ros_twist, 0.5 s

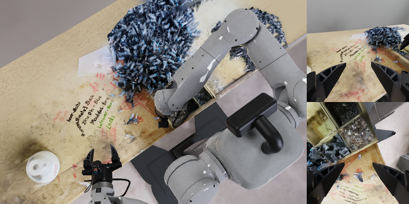R 260 129 90, 6 12 -99, -87 50 1, 80. L 260 405 144, 76 -33 -56, -37 -93 4, 80. Camera 111 250 1176, 18 -12 -98, -57 -82 -1

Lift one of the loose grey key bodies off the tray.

right_twist: {linear: {x: 0.000, y: 0.005, z: -0.015}, angular: {x: 0.01, y: 0.00, z: 0.02}}
right_gripper: {position: 0.080}
left_twist: {linear: {x: 0.000, y: 0.000, z: 0.000}, angular: {x: 0.00, y: 0.00, z: 0.00}}
left_gripper: {position: 0.080}
